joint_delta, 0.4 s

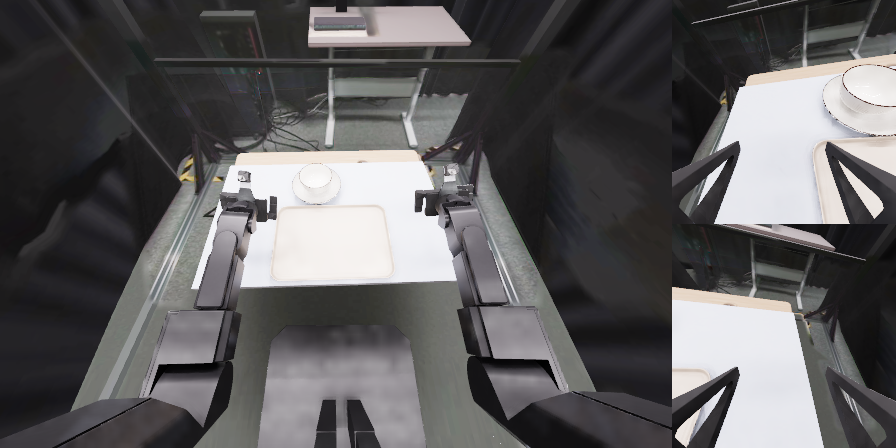R joints -7 9 0 -87 1 1 33, 617 -273 137, 87 -9 -49, -1 -98 17, 99. L joints 6 -8 0 86 0 -1 -33, 608 266 114, 84 8 -53, 0 -99 -15, 99. Torso joints 60. Base. Camera 219 27 630, 50 -1 -87, 0 -100 1

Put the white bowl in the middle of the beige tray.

B502500500
